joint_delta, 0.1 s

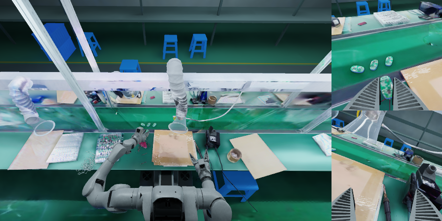R joints -156 7 5 -166 -20 -23 18, 359 -251 121, 92 2 -38, 13 -95 28, 119. L joints 81 52 7 -127 -71 55 23, 590 183 59, 74 -29 -61, -37 -93 0, 25. Camera -111 11 1214, 64 0 -77, 0 -100 0

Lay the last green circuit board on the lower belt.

L470511510547520492455475
